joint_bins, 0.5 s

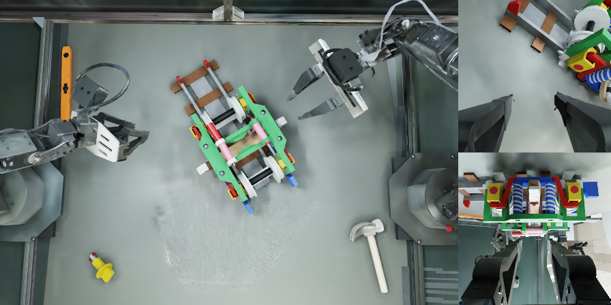R joints -58 2 32 65 72 -120, 172 -136 160, -45 74 -50, -85 -52 1, 35. L joints 28 -22 64 -20 4 -19, 134 188 86, 29 -62 -73, -48 -75 45, 40. Camera -4 0 845, 13 -1 -99, 1 -100 1

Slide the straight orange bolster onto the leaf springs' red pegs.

128 128 128 128 128 128 137 174 107 128 208 216 43 154
